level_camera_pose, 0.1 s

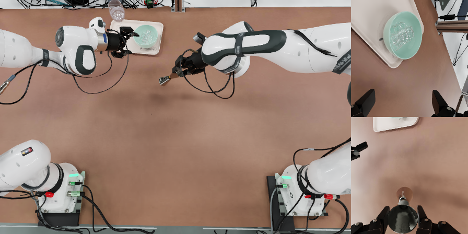R -4 867 509, -67 74 -1, 74 67 1, 47. L -212 887 676, 61 67 42, 47 -74 48, 89. Camera 1060, -2 95 33, 100 2 0
R499717377433574499574567501047 L447722419561567542547426548089

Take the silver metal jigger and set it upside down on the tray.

R498713390411546499546589500007 L451715410581540544530409528089
